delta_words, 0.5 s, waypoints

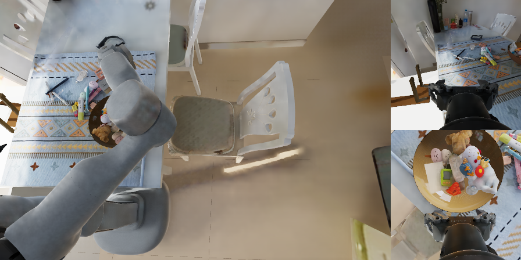R -319 799 345, -8 99 -8, -68 0 73, 102. L -905 727 154, 22 59 78, 96 1 -28, 102. Camera 860, -5 97 25, 100 5 0

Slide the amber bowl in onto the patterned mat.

R left 30 up 2 near 25 ccw 1 tipleft 1
